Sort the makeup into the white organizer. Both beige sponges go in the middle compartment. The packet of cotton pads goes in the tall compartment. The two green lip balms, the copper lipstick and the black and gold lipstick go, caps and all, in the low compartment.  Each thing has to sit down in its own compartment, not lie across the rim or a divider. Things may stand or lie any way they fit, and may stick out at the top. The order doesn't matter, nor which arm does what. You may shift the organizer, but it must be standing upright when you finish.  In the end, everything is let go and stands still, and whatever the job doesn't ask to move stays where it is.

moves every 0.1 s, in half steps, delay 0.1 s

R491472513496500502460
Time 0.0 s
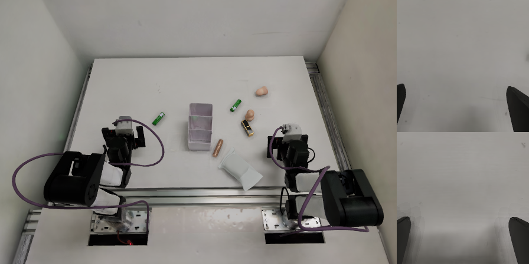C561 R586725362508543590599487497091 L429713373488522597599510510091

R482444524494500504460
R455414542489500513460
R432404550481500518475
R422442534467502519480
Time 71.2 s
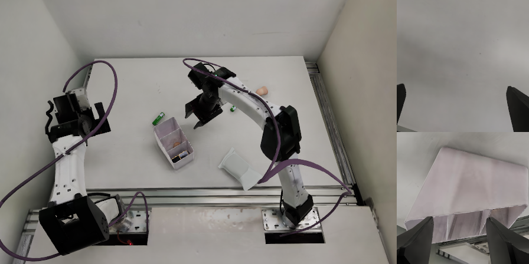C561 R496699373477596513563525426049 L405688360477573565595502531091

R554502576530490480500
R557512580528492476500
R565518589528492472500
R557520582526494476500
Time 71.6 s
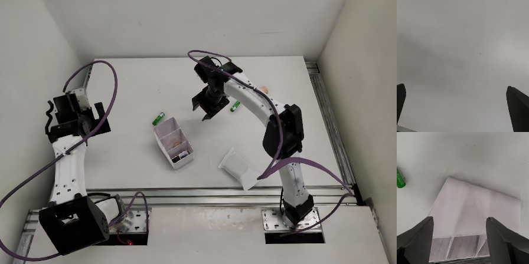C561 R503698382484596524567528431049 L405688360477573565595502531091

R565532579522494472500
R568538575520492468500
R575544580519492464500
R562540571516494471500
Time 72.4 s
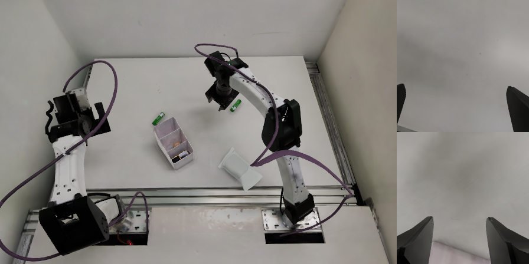C561 R520706398504594534575519437049 L405688360477573565595502531091

R571544563511494467500
R569546557509494467500
R569544555510494469500
R564544551508496471500
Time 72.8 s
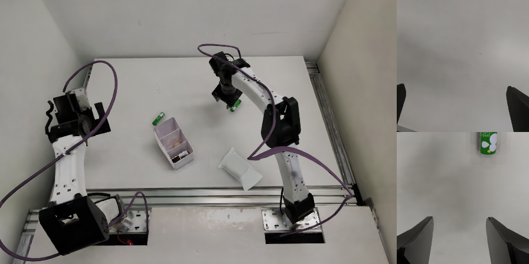C561 R528711404515592536579511439049 L405688360477573565595502531091

R556538544506498475500
R547536536506498477500
R539534531505498482500
R534530529505498484500
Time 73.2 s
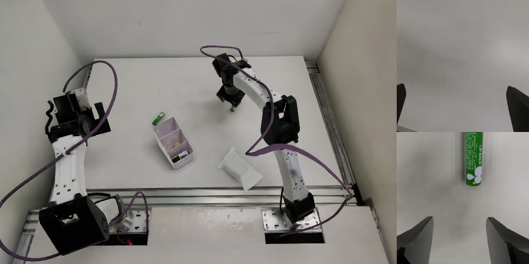C561 R534716407522590537580505440049 L405688360477573565595502531091

R532530526505498484500
R534534523505498484500
R532534522503498486500
R534536519503500486500
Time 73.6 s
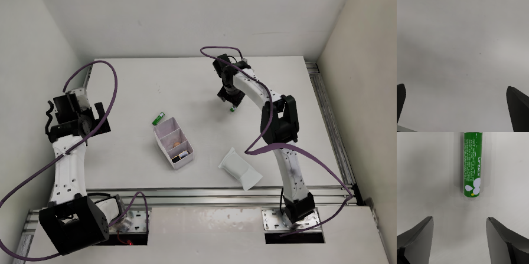C561 R536718409524589538581504441049 L405688360477573565595502531091

R532534520503500486500
R531532516501500486500
R527530514501500486500
R525526512501500488500
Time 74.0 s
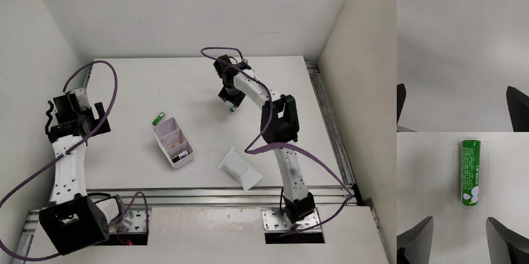C561 R537719410525589538581503441049 L405688360477573565595502531091

R523522512501500488500
R523520512501500490500
R523520512501500490500
R519518511501500492500
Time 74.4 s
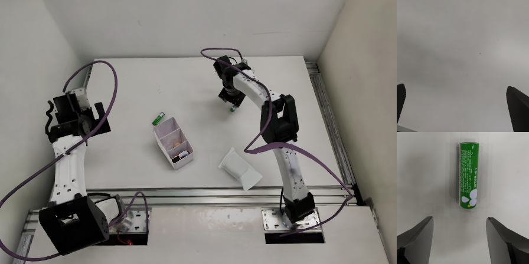C561 R538720410526589538581501441049 L405688360477573565595502531091

R515514507502500494500
R508508501
hold
hold
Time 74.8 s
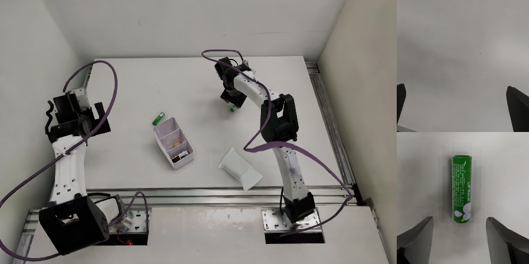C561 R541723411529587539581499441049 L405688360477573565595502531091

R496494500
R496494498
R498494498
R498496498
R498496500
R498496498
R498496500
R498496500
R500496500
R498496500
R498496500
R498496498
R500496500
R500496500
R498510496
R496522494
R495530492
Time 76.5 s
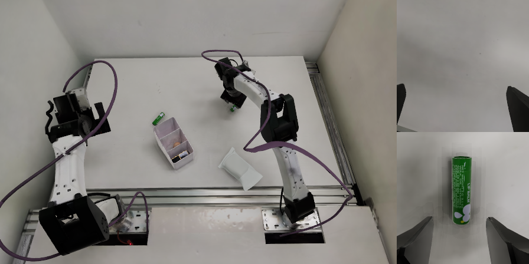C561 R541724411530587539581498442049 L405688360477573565595502531091

R498526496
R496518502
R493514507504502504500
R493518507
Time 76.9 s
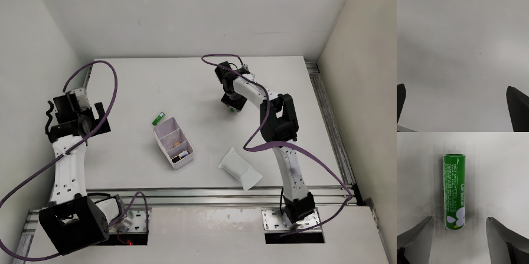C561 R541728410530588537581497442049 L405688360477573565595502531091

R494520504
R494526502
R496530500
R496526500502502502492
